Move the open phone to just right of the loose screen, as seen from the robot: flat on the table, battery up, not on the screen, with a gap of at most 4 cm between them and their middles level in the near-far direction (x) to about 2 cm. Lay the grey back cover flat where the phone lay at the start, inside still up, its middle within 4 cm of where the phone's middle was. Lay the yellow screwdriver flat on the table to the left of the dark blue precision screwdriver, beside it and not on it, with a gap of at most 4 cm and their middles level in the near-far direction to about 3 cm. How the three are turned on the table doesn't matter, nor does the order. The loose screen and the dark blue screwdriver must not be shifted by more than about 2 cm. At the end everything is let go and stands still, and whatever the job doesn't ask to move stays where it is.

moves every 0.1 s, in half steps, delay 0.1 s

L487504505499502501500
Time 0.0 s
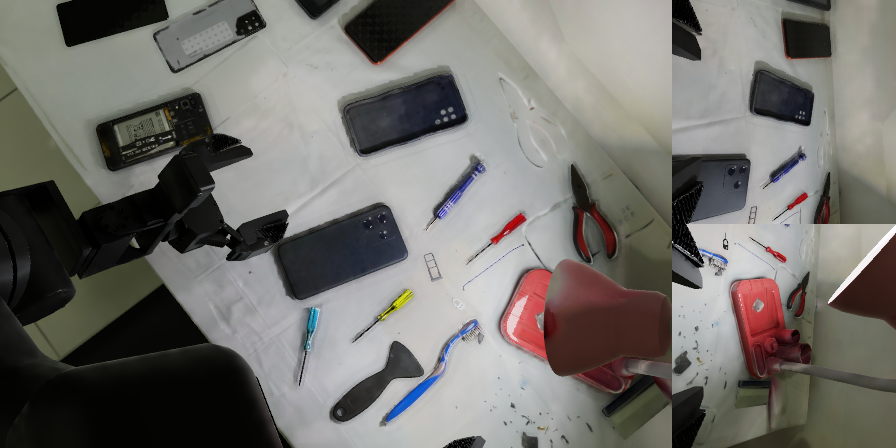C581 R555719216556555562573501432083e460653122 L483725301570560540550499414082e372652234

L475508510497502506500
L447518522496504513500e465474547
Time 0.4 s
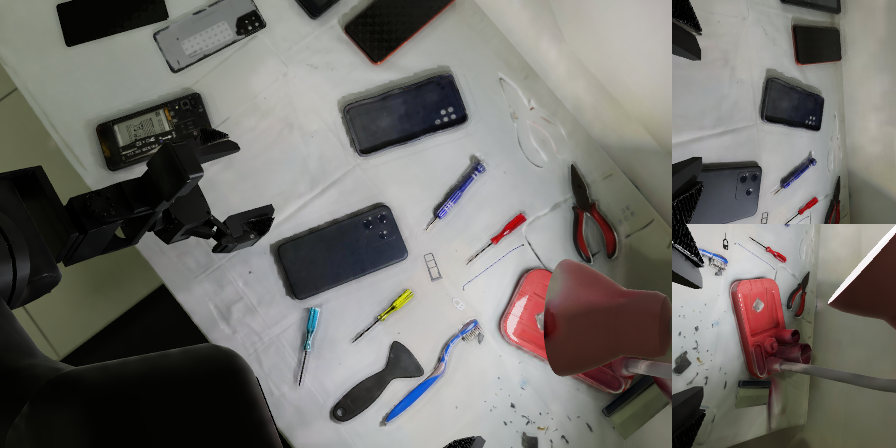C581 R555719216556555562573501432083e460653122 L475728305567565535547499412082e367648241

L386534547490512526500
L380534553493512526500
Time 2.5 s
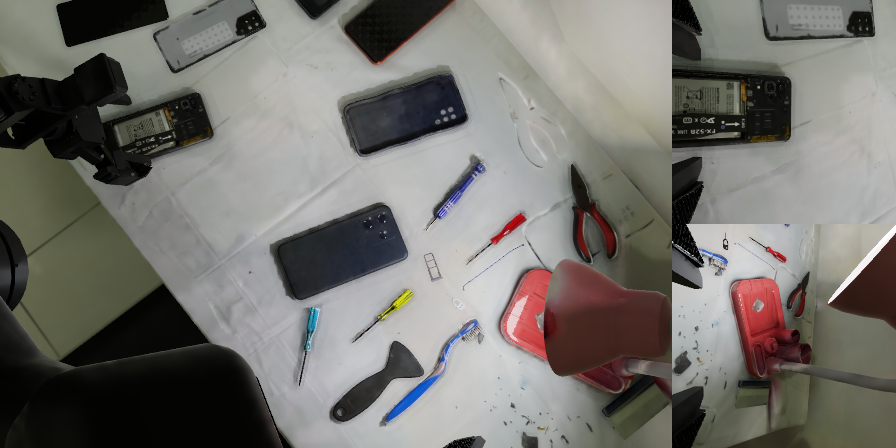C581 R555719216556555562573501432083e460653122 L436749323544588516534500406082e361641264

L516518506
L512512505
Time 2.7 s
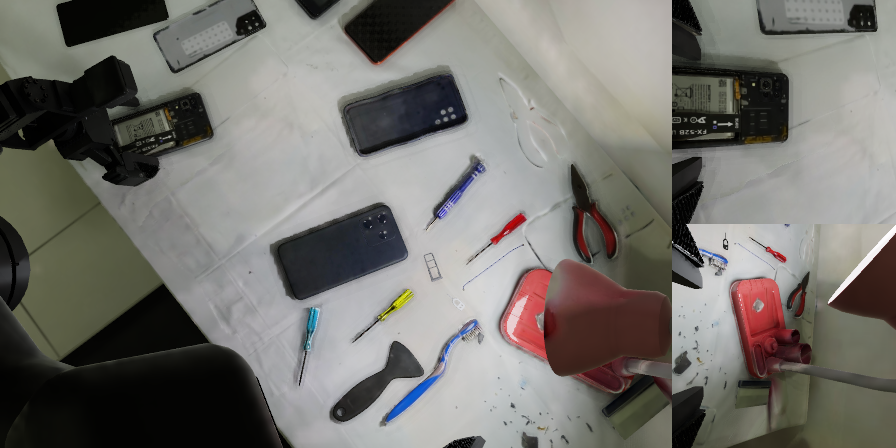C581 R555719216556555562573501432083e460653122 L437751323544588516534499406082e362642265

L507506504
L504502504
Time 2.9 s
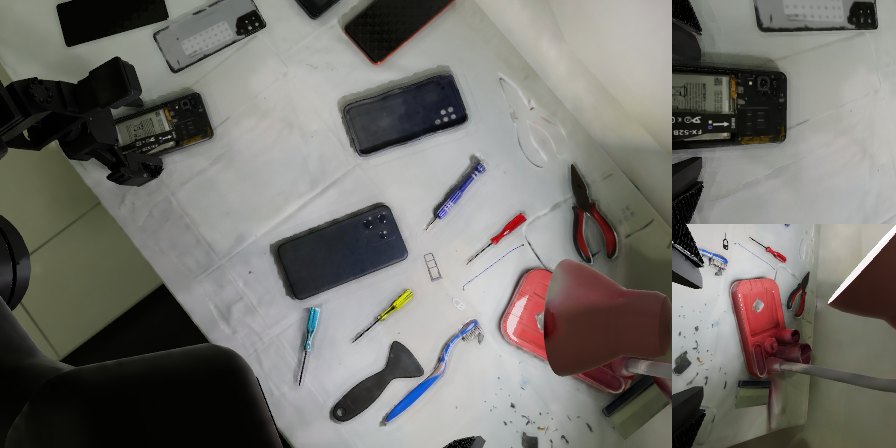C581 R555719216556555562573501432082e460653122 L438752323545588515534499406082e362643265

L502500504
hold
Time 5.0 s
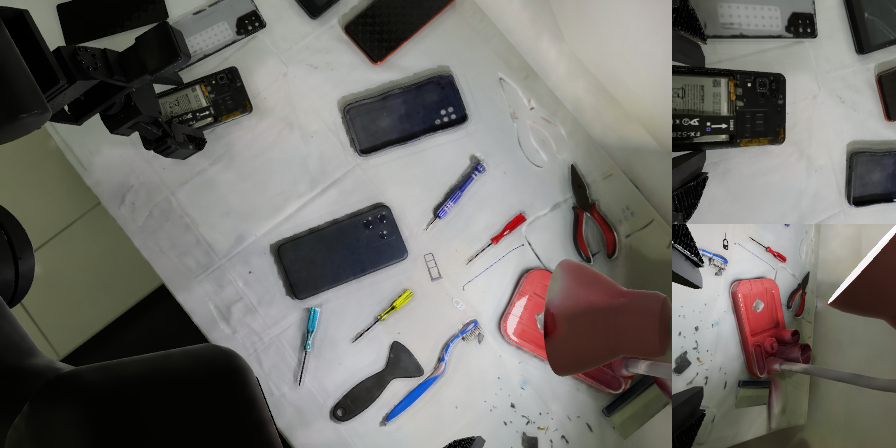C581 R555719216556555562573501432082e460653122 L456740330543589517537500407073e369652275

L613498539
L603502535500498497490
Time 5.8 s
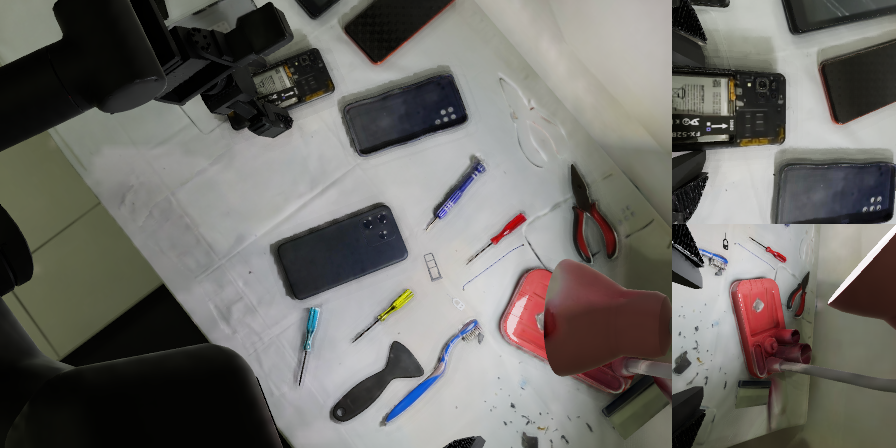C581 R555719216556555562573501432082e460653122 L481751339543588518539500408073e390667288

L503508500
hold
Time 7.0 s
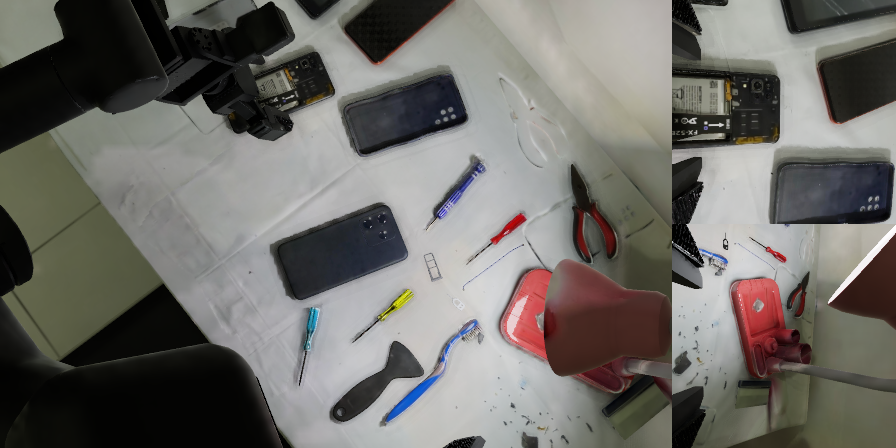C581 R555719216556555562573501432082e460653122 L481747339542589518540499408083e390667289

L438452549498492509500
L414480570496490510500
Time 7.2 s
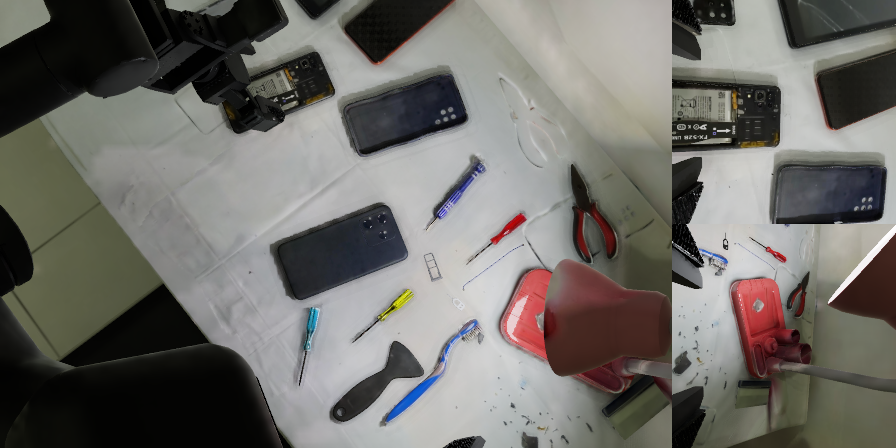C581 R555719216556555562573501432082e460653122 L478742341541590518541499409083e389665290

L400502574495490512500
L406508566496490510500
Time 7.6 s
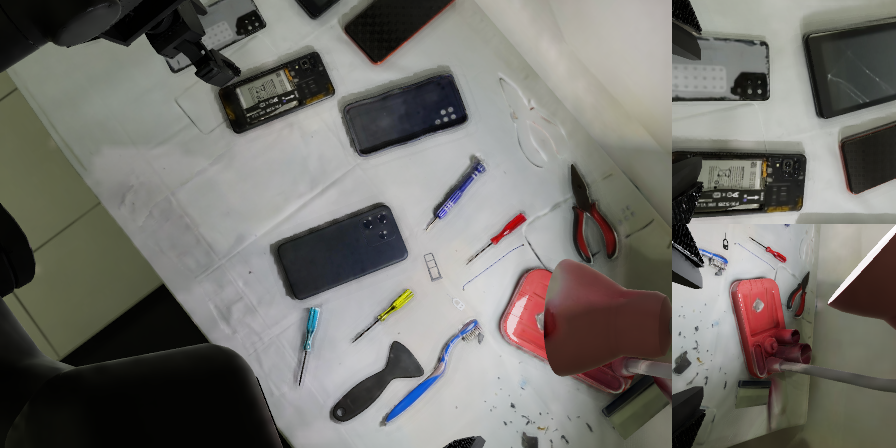C581 R555719216556555562573501432082e460653122 L459741356533593517548499412083e384657296

L456504530499496504500
L468506517
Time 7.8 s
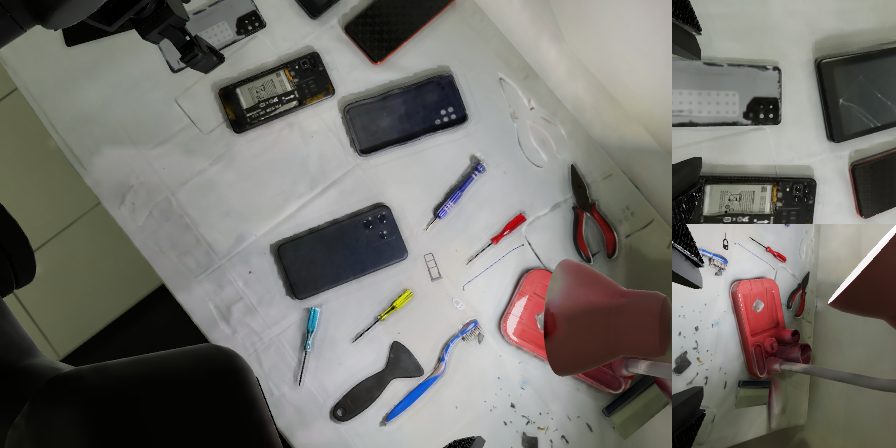C581 R555719216556555562573501432082e460653122 L454741360531593518549500413083e383655298

L485504505
L493504502
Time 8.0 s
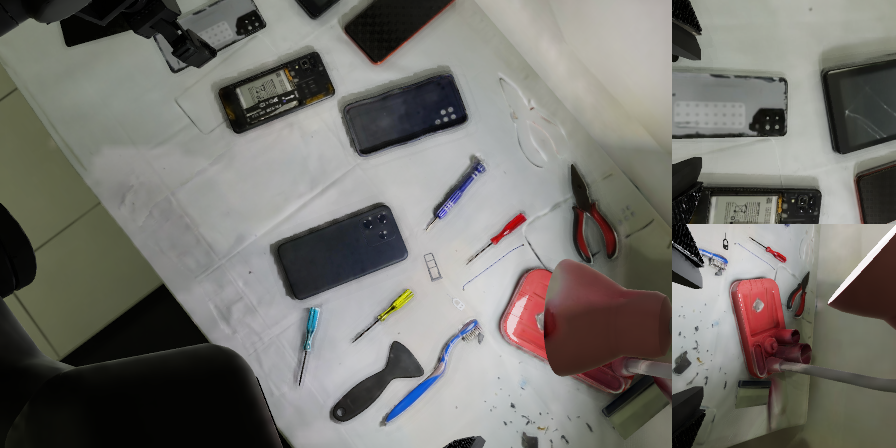C581 R555719216556555562573501432082e460653122 L453741361531593517549500413083e382654298

L496502499
hold
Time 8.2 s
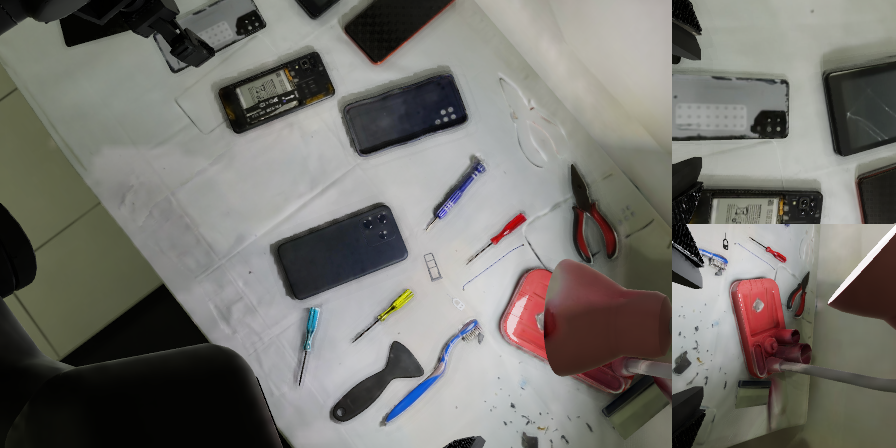C581 R555719216556555562573501432082e460653122 L452741361531594517549500413083e382654298

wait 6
L504512504
L509526505500500503500
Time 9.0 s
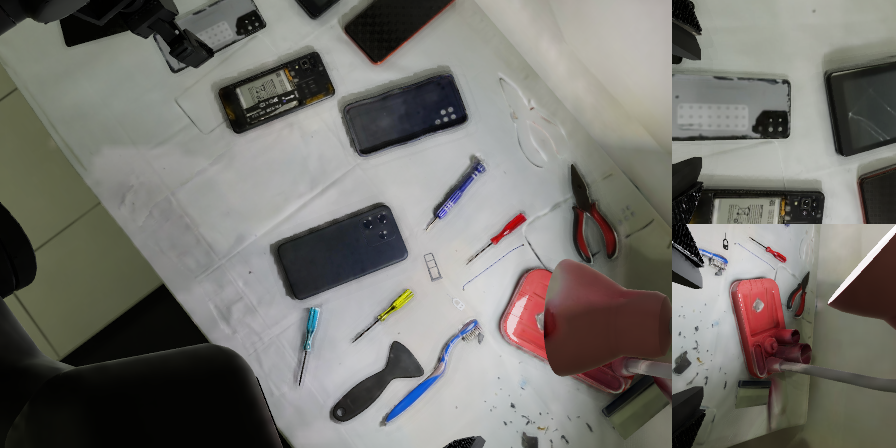C581 R555719216556555562573501432082e460653122 L452742361531594517549500413083e383654298

L513536507
L517540508500502500500
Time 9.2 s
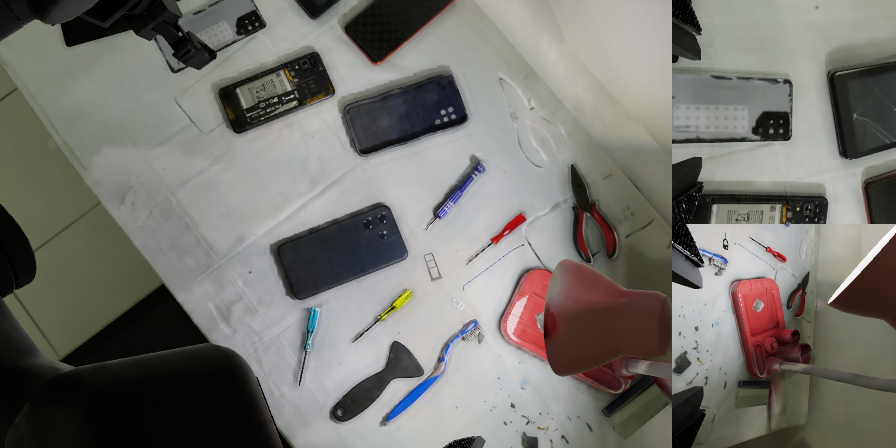C581 R555719216556555562573501432082e460653122 L453746361530594517549500413083e384655299

L514536508
L513530504
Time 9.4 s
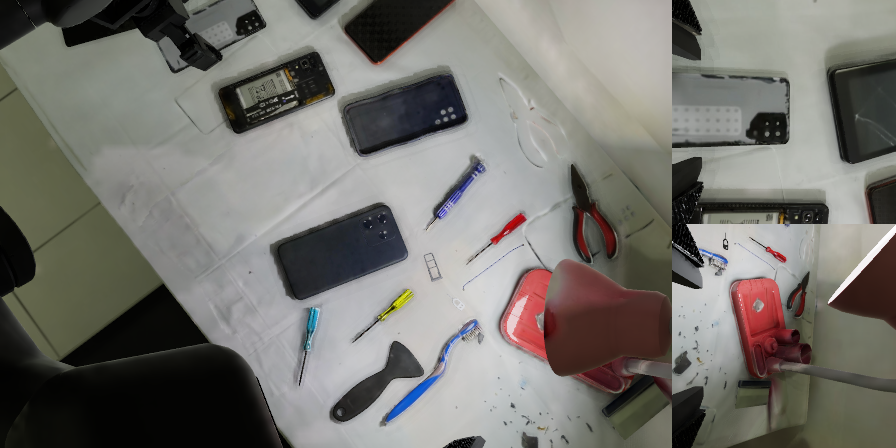C581 R555719216556555562573501432082e460653122 L454750362530594517548500412083e386656300

L510520504
L507514501
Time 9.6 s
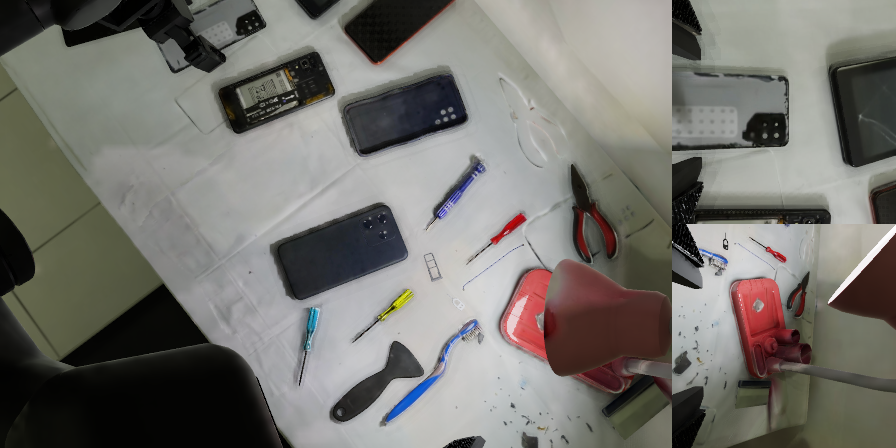C581 R555719216556555562573501432082e460653122 L455752362530594517548500412083e387657300

L504506501
L506502500
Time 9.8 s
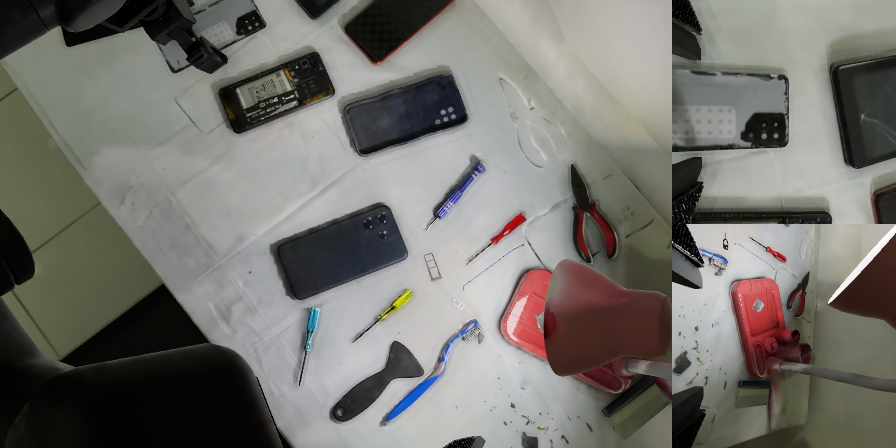C581 R555719216556555562573501432082e460653122 L455753363530594517548500412083e388657300

L504500501
hold
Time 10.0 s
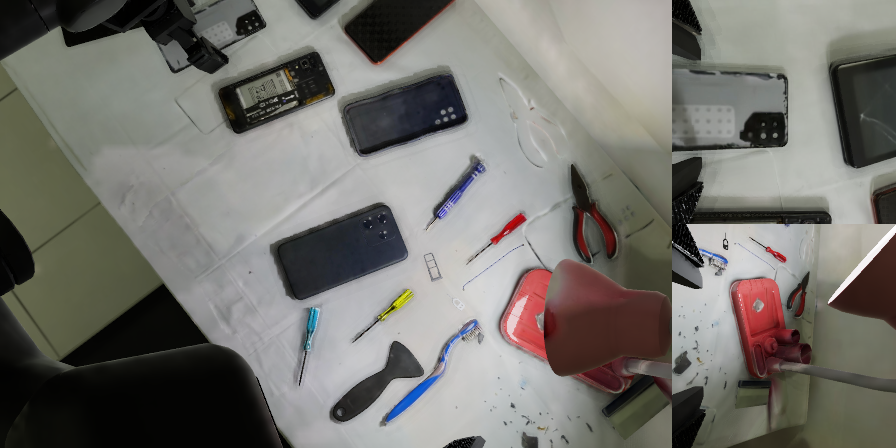C581 R555719216556555562573501432082e460653122 L456753363530594517548500412083e388657300

hold
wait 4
L500500500500502500482
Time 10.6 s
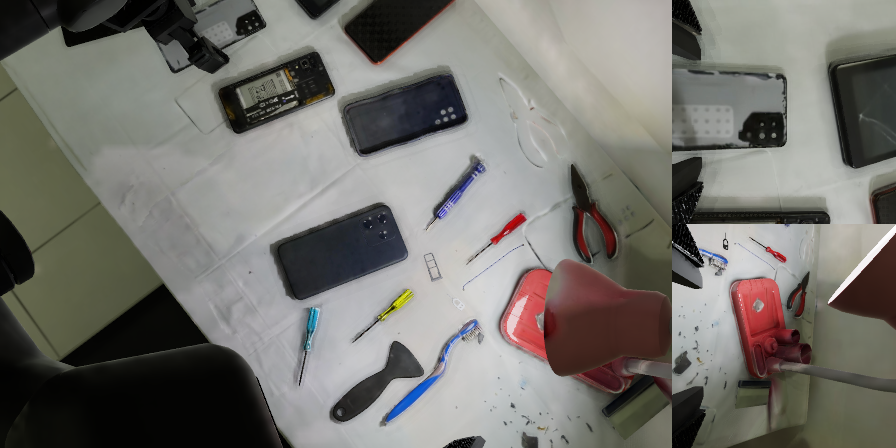C581 R555719216556555562573501432082e460653122 L456753363530594517548500412083e388657300

L500500500500502500482
L499500501500500500484
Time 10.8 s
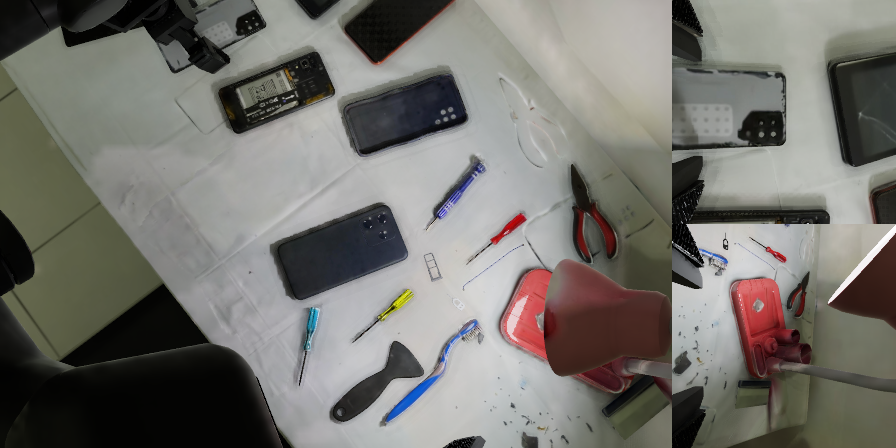C581 R555719216556555562573501432082e460653122 L456753363530594516548500412074e388657301

L499498499500500500491
L497500497500500500495
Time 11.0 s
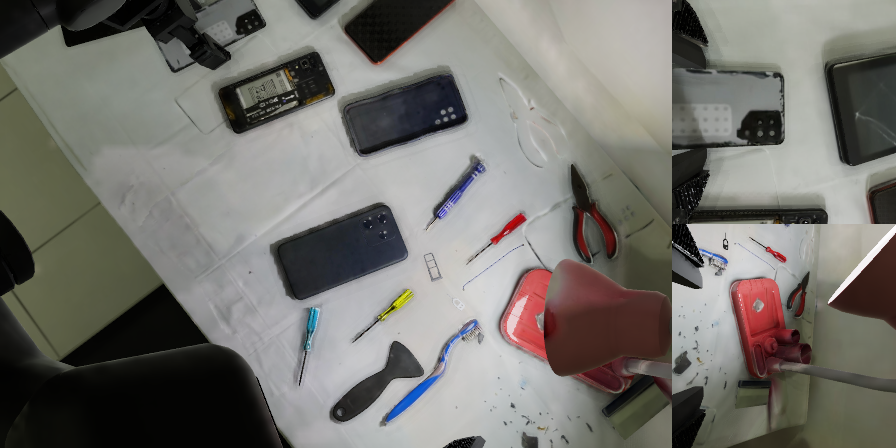C581 R555719216556555562573501432082e460653122 L456752363530594517548500412070e388657301

L497500497500500500495
L497500497500500500495
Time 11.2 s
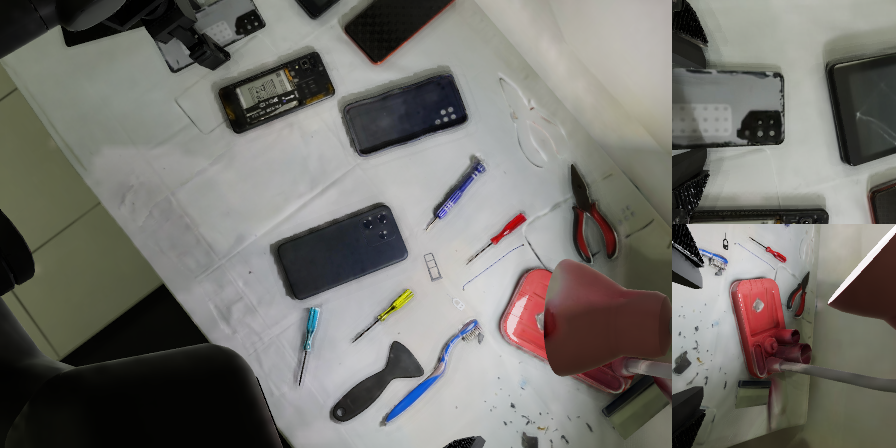C581 R555719216556555562573501432082e460653122 L456752363530594517548500412070e388657301

L499496499500500500505
L499492499
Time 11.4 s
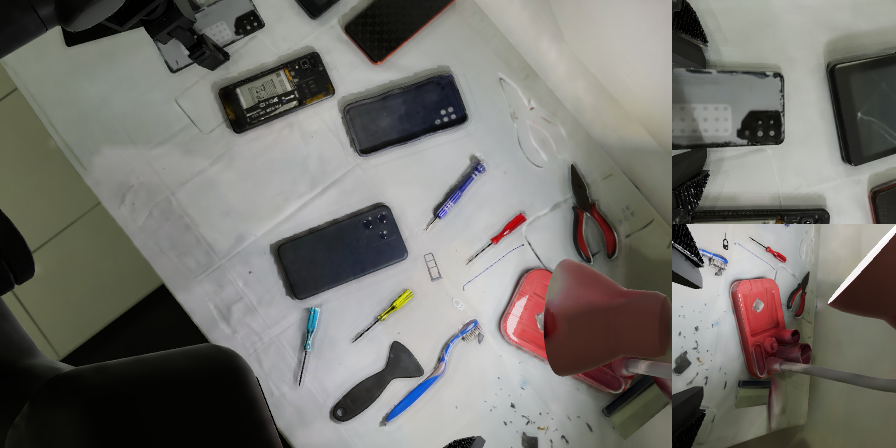C581 R555719216556555562573501432082e460653122 L456752363530594517548500412070e387657300

L499494499
hold
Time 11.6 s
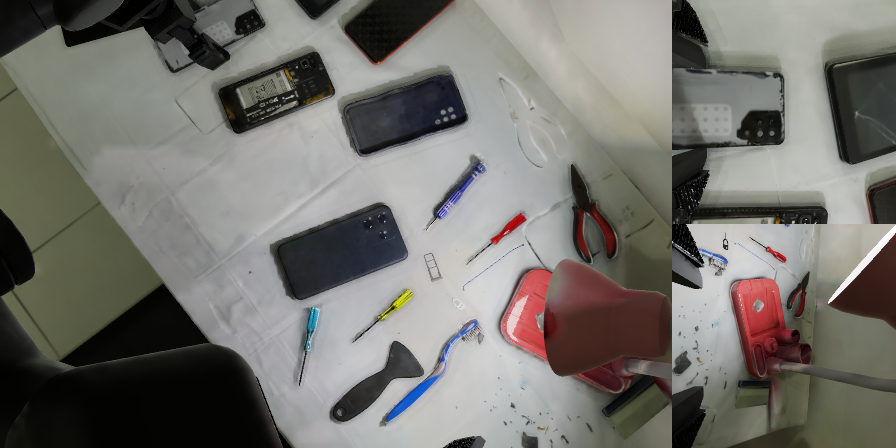C581 R555719216556555562573501432082e460653122 L456751363531594517548500412070e387657300

hold
hold
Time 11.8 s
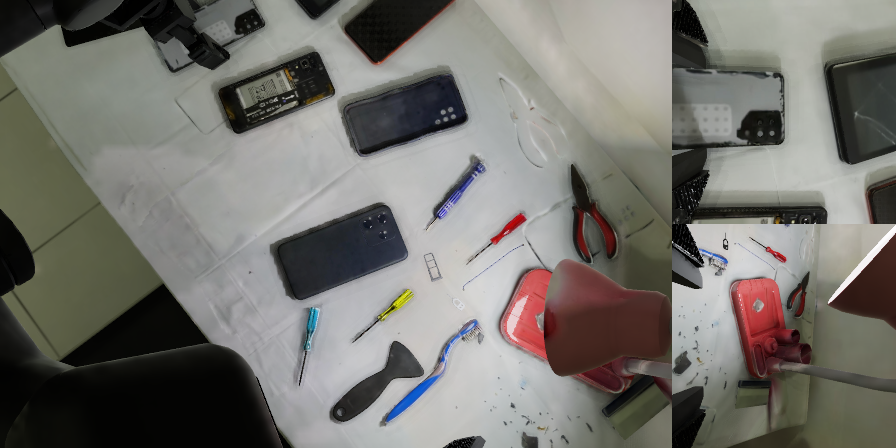C581 R555719216556555562573501432082e460653122 L456751362531594517548500412070e387656300

hold
L500484500500500500490
L500468500
L491444481500504500490
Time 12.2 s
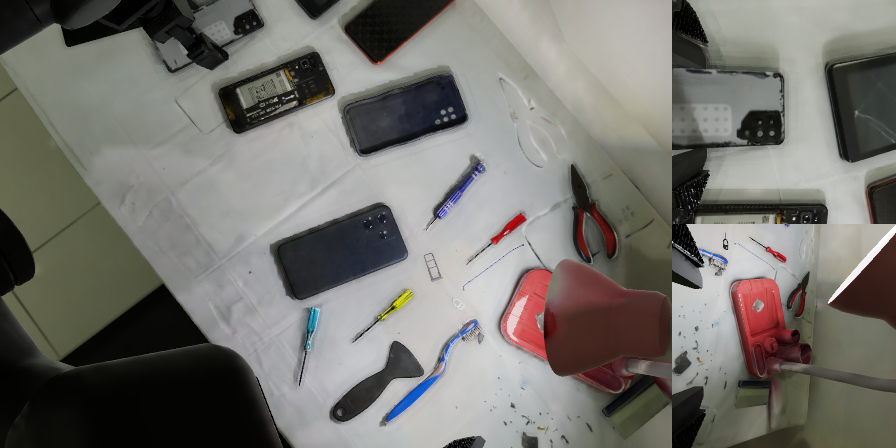C581 R555719216556555562573501432082e460653122 L456749362530594516548500412070e386656300

L480428457500508500490
L461454418500510500490
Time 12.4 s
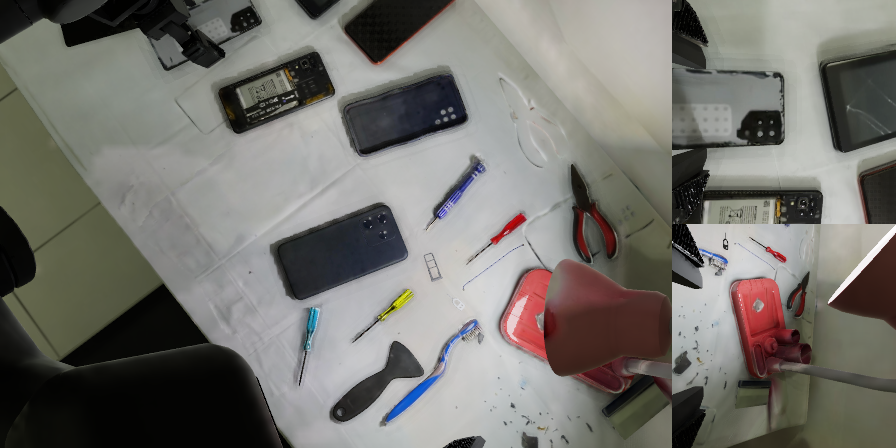C581 R555719216556555562573501432082e460653122 L454741358531594515545500411070e382653298

L444486389500510500490
L438508375499510501490
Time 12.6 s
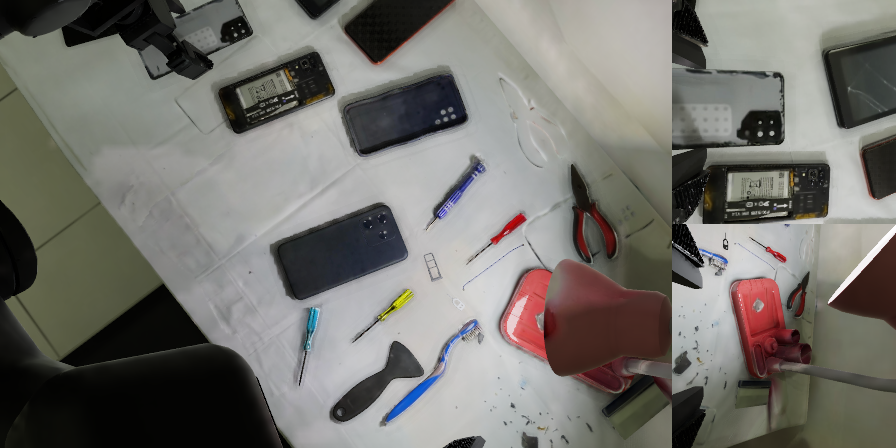C581 R555719216556555562573501432082e460653122 L452738351532593515542500409070e377651294

L442508389500510503490
L452512404499508501490
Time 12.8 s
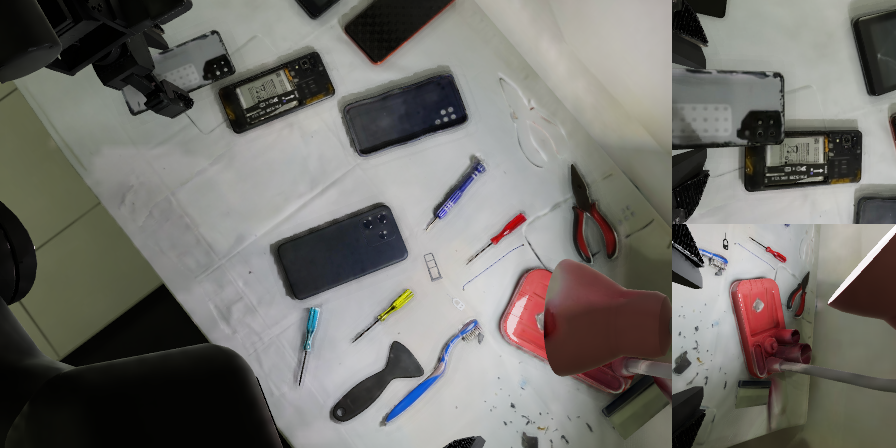C581 R555719216556555562573501432082e460653122 L445739336533594514538500408070e369647283

L455518413499506501490
L468534438499506501490
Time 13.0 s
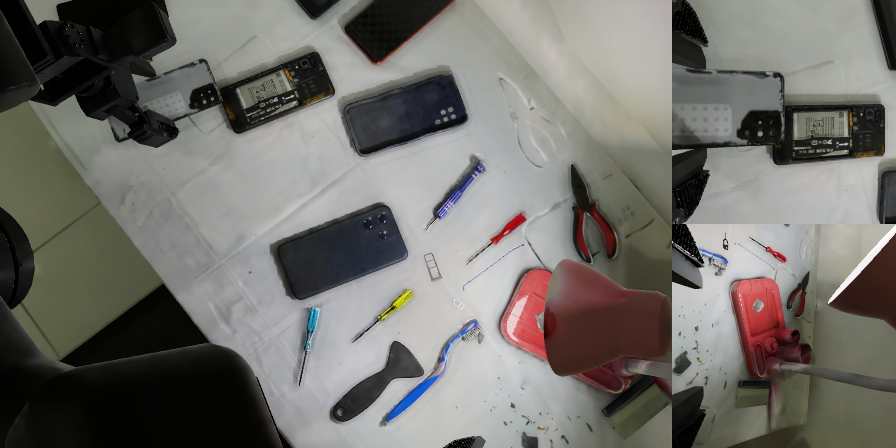C581 R555719216556555562573501432082e460653122 L442740330533594513536500407070e366645278

L477548457499506501490
L488550478
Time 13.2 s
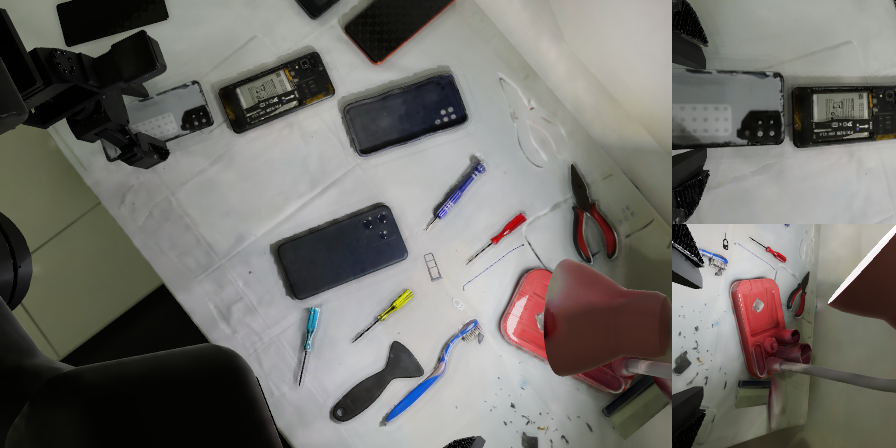C581 R555719216556555562573501432082e460653122 L439743324533594512534500406070e364643274

L492546488
L500532497
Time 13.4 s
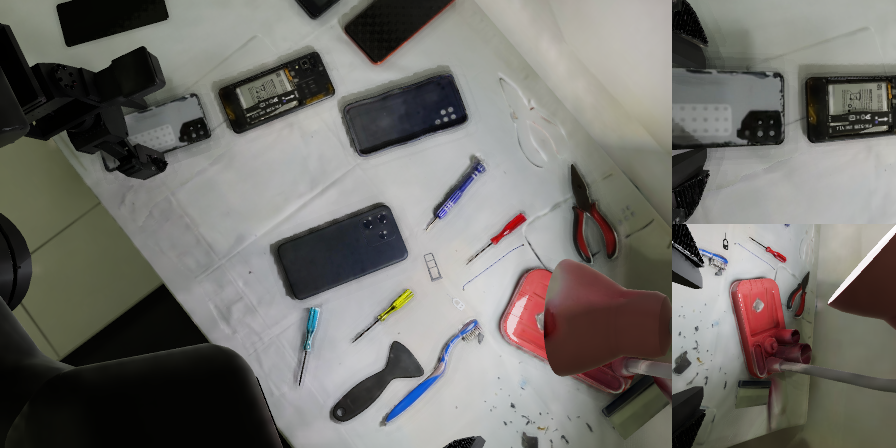C581 R555719216556555562573501432082e460653122 L437750322532594511534500406070e364643274

L503520500
L503508503
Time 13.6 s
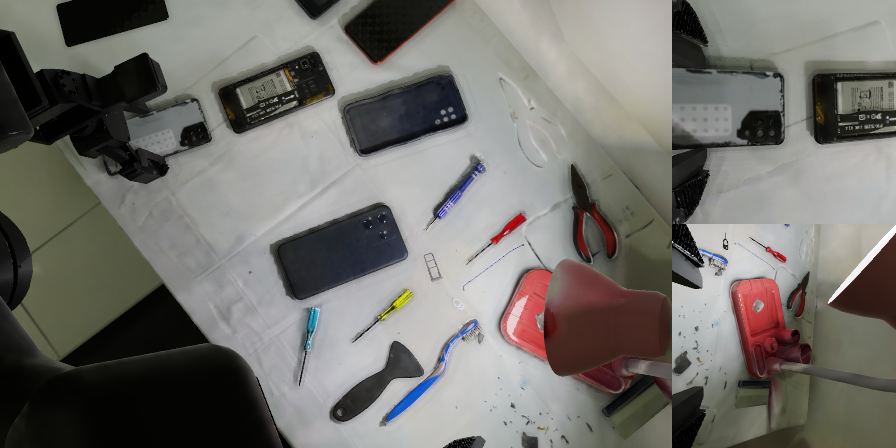C581 R555719216556555562573501432082e460653122 L437751322532594511534500406070e364644274

L503502503
hold
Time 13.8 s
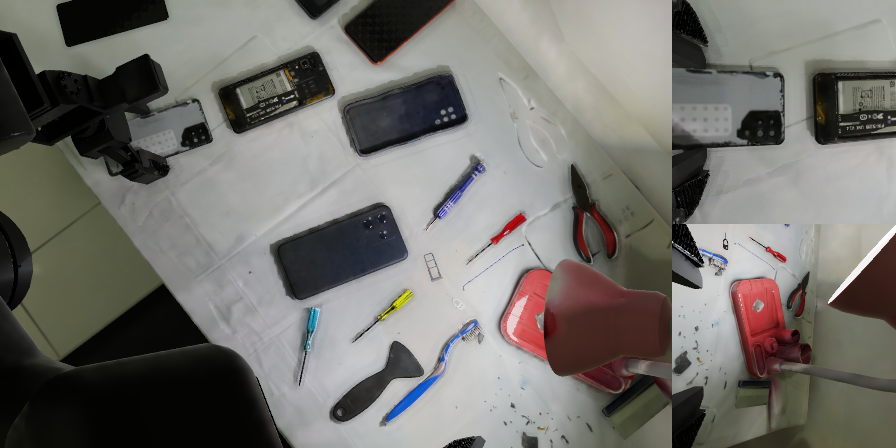C581 R555719216556555562573501432082e460653122 L438752322532594511534500406070e364644274

hold
L501502501500500500514
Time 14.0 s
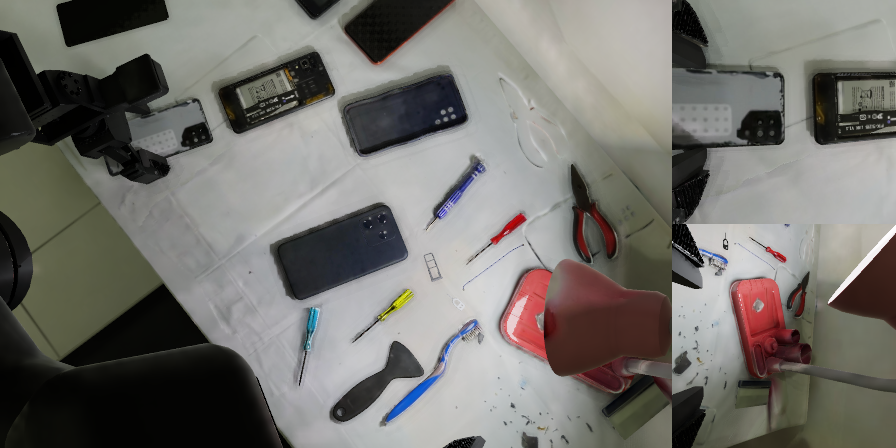C581 R555719216556555562573501432082e460653122 L438752322532594511534500406070e364644274

L501500501500500500514
L500500503500500500511
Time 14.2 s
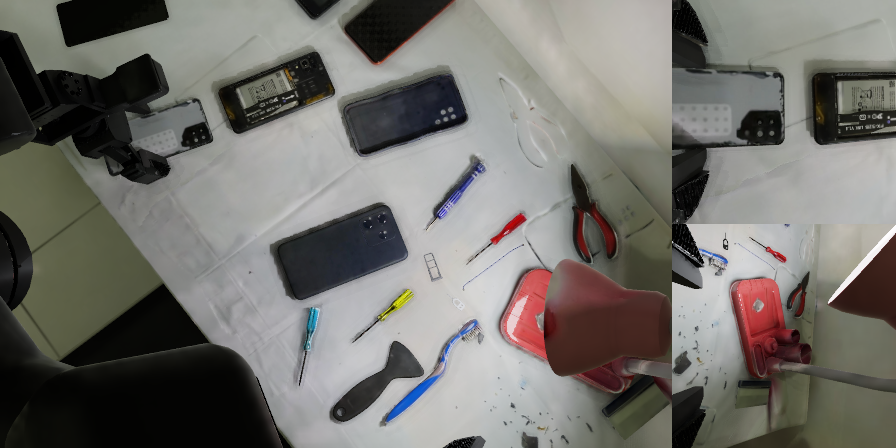C581 R555719216556555562573501432082e460653122 L438752322532594511534500406076e364644274

L501500501500500500507
L501484501
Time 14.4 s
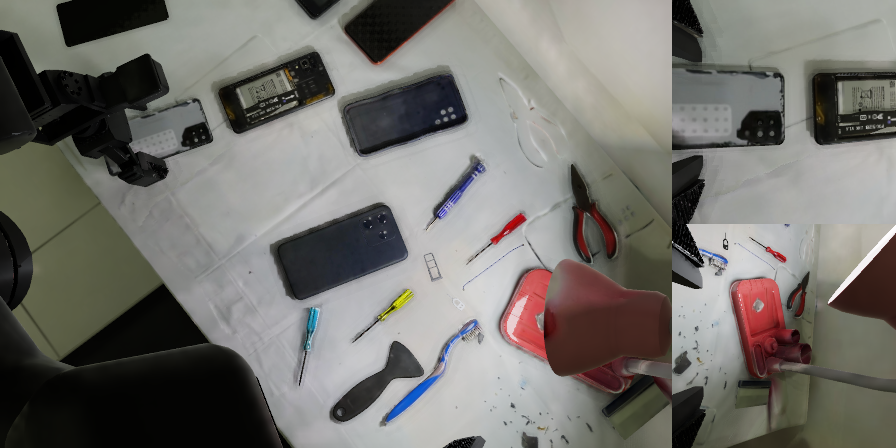C581 R555719216556555562573501432082e460653122 L438752322532594511534500406082e364644274

L500470500
L519446506501498496500
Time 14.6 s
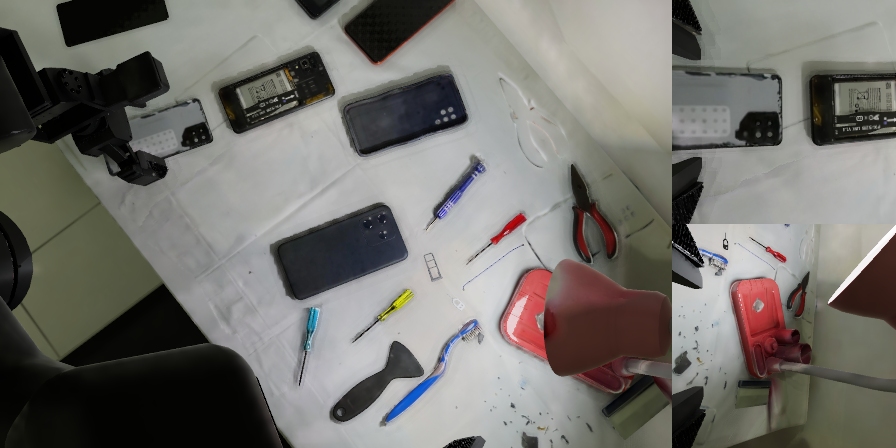C581 R555719216556555562573501432082e460653122 L438749323532594512533500406083e364644274

L536430511503496494500
L579452529504496490500
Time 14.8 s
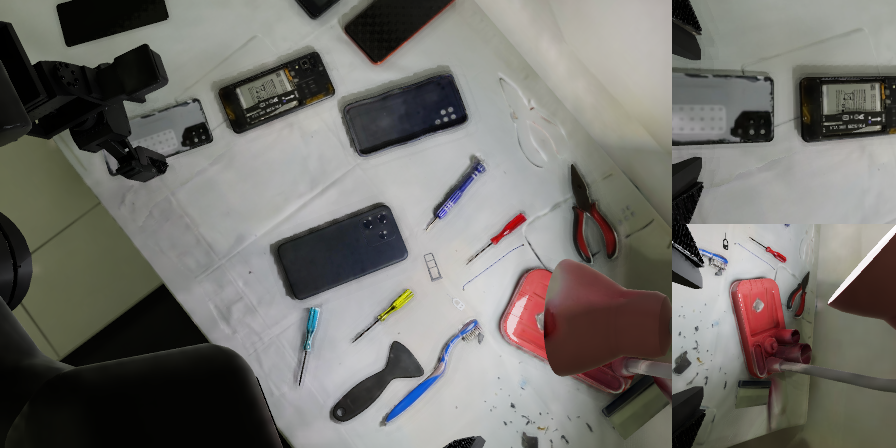C581 R555719216556555562573501432082e460653122 L440744323533594512534500406083e364644274

L614480545505496488500
L626496546505496488500
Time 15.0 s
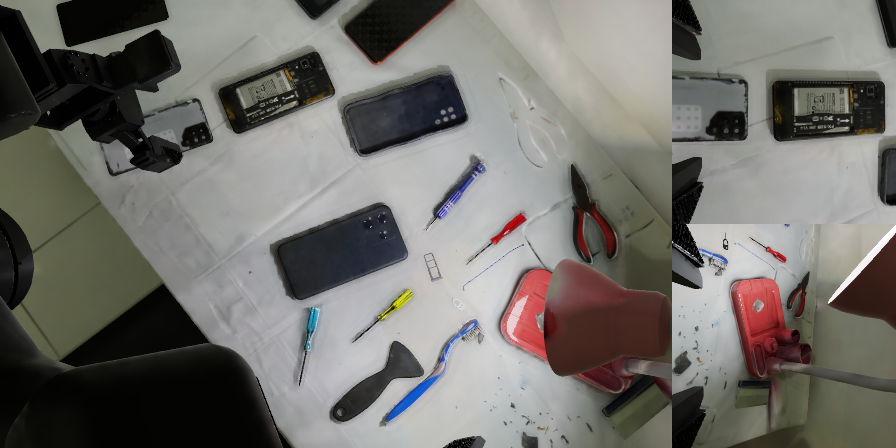C581 R555719216556555562573501432082e460653122 L451741328536592515537500407083e369650277

L624498543504496487500
L602500534502496489500
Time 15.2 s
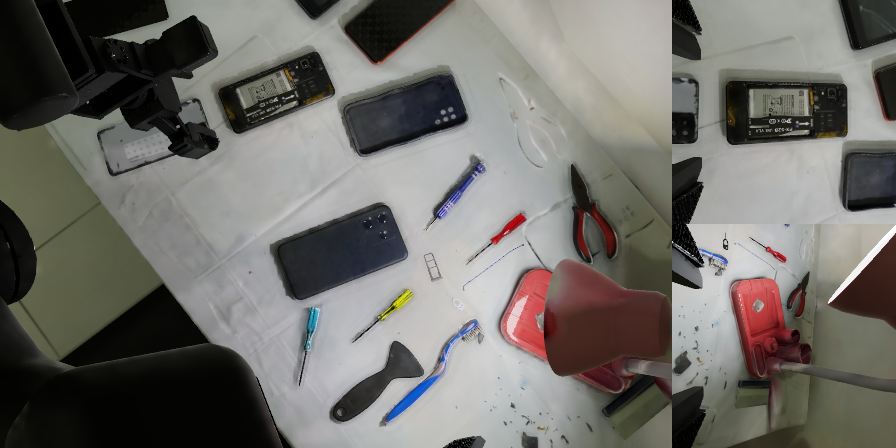C581 R555719216556555562573501432082e460653122 L460741331539591516538501407083e373655281

L583500528502496491500
L556502516
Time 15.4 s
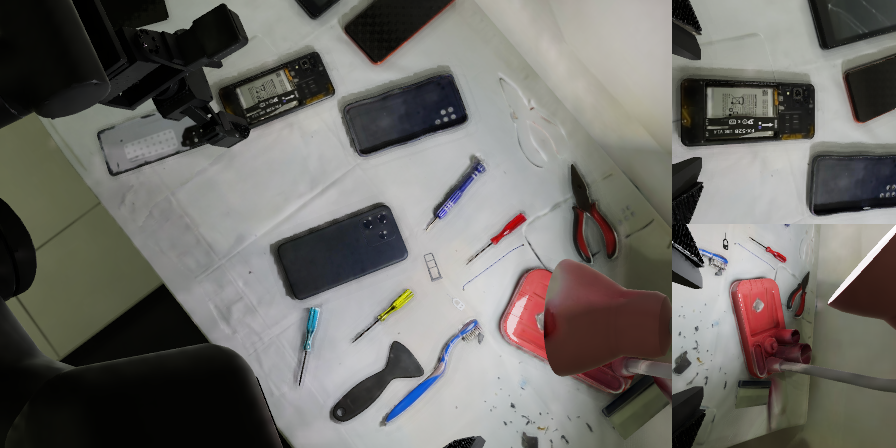C581 R555719216556555562573501432082e460653122 L471741335542589518539501408083e381661285

L539500508501500496500
L519500503
